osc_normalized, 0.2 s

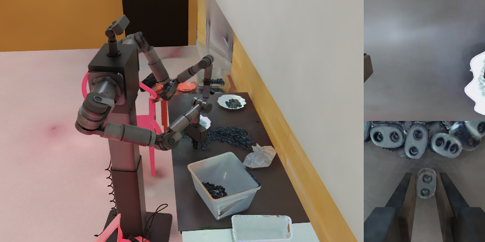R 407 36 23, 1 0 -100, 67 -75 0, 13. L 444 420 100, -5 0 -100, 0 -100 0, 80. Camera 499 -1560 1294, -9 82 -56, 99 10 0

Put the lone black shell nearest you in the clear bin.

[0.036, -0.044, 0.048, 0.002, 0.001, -0.002, 0.94, 0.000, 0.000, 0.000, 0.000, 0.000, 0.000, -1.00]
